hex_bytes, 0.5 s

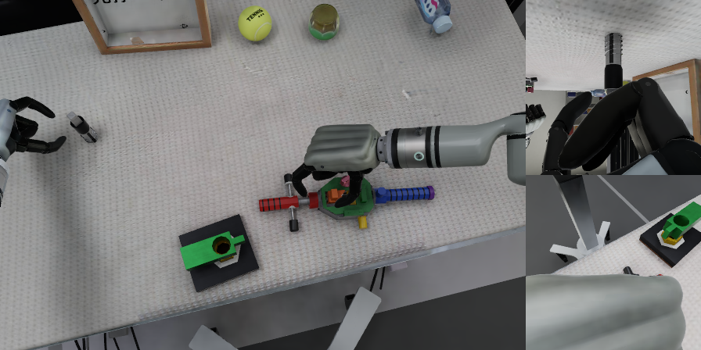R 99 686 196, -21 70 -68, -95 3 32, 47, tips -19 91 117, -33 130 136, -29 87 77, -41 86 60, -60 81 54. L -350 684 319, 75 50 44, -51 0 86, 45, tips 19 90 118, 42 125 140, 36 84 80, 49 85 63, 64 81 53. Camera 770, 0 95 32, 100 0 0

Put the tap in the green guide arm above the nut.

8008008008008008007C880080080080080080080080080080080080080080080080D7FE9108017FD7FE968800800800800800800800800800800800800800800800
